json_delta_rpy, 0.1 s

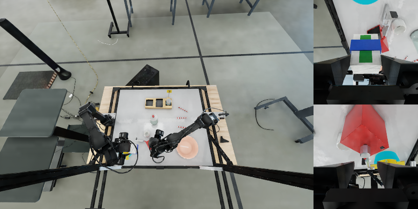R -199 58 140, 16 60 -78, -97 24 -1, 43. L -246 204 224, -2 -49 -87, 100 -4 0, 56. Camera -295 0 1026, 42 2 -91, 0 -100 -3

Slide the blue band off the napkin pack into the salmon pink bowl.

{"right": {"position": {"x": -5.0, "y": 7.7, "z": 7.5}, "rotation": {"roll": 2.9, "pitch": -0.5, "yaw": 1.2}, "grip": 0.55}, "left": {"position": {"x": -0.7, "y": 0.1, "z": -0.2}, "rotation": {"roll": -0.1, "pitch": -0.1, "yaw": -0.3}, "grip": 0.19}}
